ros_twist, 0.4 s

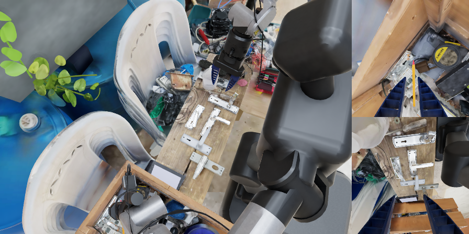R 237 -176 212, 6 41 -91, -97 22 3, 53. L 415 383 156, 39 -6 -92, -81 -50 -31, 22. Camera 196 433 1295, 14 -36 -92, -94 -35 0

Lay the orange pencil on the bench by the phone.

right_twist: {linear: {x: 0.000, y: 0.000, z: 0.000}, angular: {x: 0.00, y: 0.00, z: 0.00}}
right_gripper: {position: 0.054}
left_twist: {linear: {x: 0.019, y: -0.003, z: -0.047}, angular: {x: -0.03, y: -0.01, z: 0.00}}
left_gripper: {position: 0.022}
